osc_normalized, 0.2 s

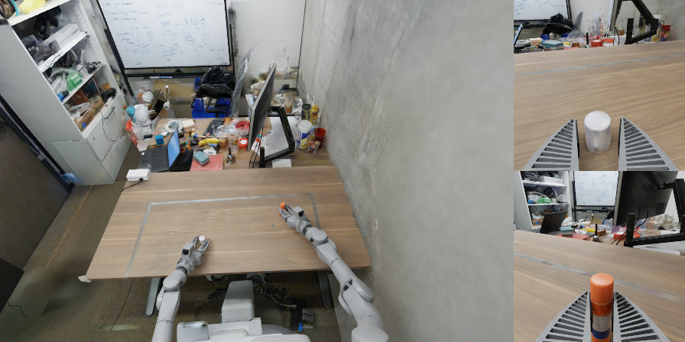R 796 -131 68, 84 43 -34, 45 -89 0, 28. L 639 328 28, 88 -24 -42, -26 -96 0, 57. Camera -41 43 1286, 68 -2 -73, -5 -100 -2

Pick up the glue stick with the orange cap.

[0.002, 0.005, 0.003, 0.000, 0.000, 0.000, 0.66, -0.001, -0.002, -0.003, 0.000, 0.000, 0.000, 0.04]
